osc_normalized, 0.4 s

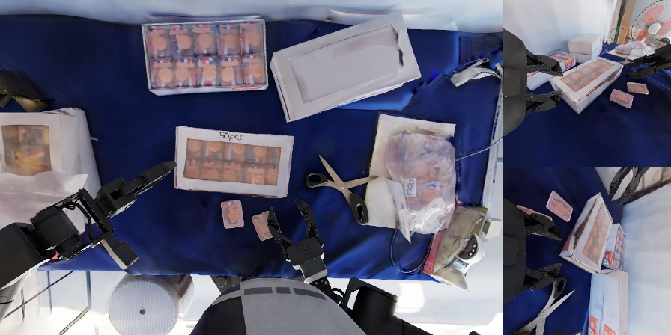R 173 -47 39, 75 33 -58, 40 -91 0, 61. L 275 235 110, 40 -61 -68, -40 55 -73, 36. Camera 331 39 783, -8 0 -100, 0 -100 0

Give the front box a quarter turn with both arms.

[0.005, 0.008, -0.010, 0.000, -0.002, -0.005, -0.33, -0.002, 0.007, 0.005, 0.000, 0.000, 0.000, 0.19]
